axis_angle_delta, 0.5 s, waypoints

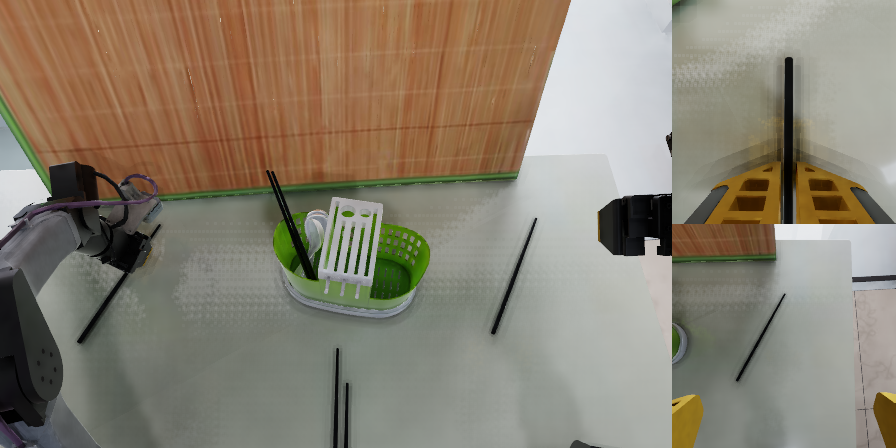R 275 -358 315, 49 -2 -87, -1 -100 1, 93. L 408 356 13, 24 -13 -96, -48 -88 0, 4. Camera 32 22 849, 44 -2 -90, -5 -100 -1

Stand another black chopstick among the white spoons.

right position: 0.0 0.0 0.0
left position: -0.3 -2.9 7.4; rotation: -0.63 -0.77 -0.05 13.9; gripper: 0.0
